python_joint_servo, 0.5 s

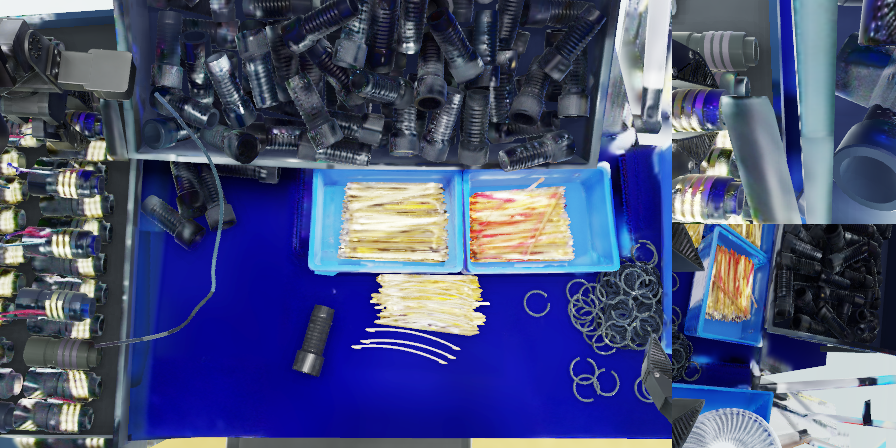R joints 57 -7 -46 -158 -27 42 32, 271 -337 206, 79 21 -57, 24 -97 -2, 103. L joints -74 58 -91 -77 2 18 -67, 491 407 60, 0 -1 -100, -100 -1 0, 37. Camera 209 42 975, 18 1 -98, 7 -100 0
right.servo_j([0.998, -0.125, -0.803, -2.752, -0.477, 0.738, 0.567])
right.gripper.move(0.103)
left.servo_j([-1.284, 1.018, -1.586, -1.344, 0.028, 0.322, -1.162])
left.gripper.move(0.037)

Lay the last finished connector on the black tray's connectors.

left.servo_j([-1.284, 1.015, -1.583, -1.347, 0.030, 0.332, -1.158])
left.gripper.move(0.050)
